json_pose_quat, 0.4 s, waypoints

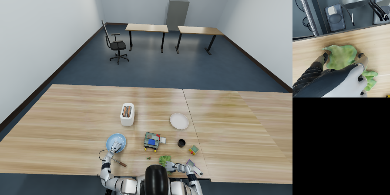R 149 -154 13, -1 -2 -100, 15 99 -2, 61, tips 13 61 138, 14 140 134, -5 80 89, -20 82 88, -33 86 82. L 305 320 29, 24 11 -96, 88 -44 17, 32, tips -5 77 133, -6 123 132, 7 81 87, 20 83 85, 34 87 79. Camera -50 65 1147, 68 1 -74, 6 -100 3
{"right": {"position": [0.149, -0.154, 0.013], "rotation": [0.005, -0.075, -0.997, 0.010], "gripper": 0.061, "thumb": [0.013, 0.061, 0.138], "index": [0.014, 0.140, 0.134], "middle": [-0.005, 0.080, 0.089], "ring": [-0.020, 0.082, 0.088], "little": [-0.033, 0.086, 0.082]}, "left": {"position": [0.305, 0.320, 0.029], "rotation": [0.019, 0.837, 0.531, 0.133], "gripper": 0.032, "thumb": [-0.005, 0.077, 0.133], "index": [-0.006, 0.123, 0.132], "middle": [0.007, 0.081, 0.087], "ring": [0.020, 0.083, 0.085], "little": [0.034, 0.087, 0.079]}}

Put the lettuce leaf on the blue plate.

{"right": {"position": [0.148, -0.154, 0.012], "rotation": [0.003, -0.070, -0.997, 0.013], "gripper": 0.054, "thumb": [0.012, 0.063, 0.137], "index": [0.013, 0.138, 0.134]}, "left": {"position": [0.305, 0.317, 0.028], "rotation": [0.018, 0.840, 0.527, 0.131], "gripper": 0.015, "index": [-0.007, 0.123, 0.132]}}
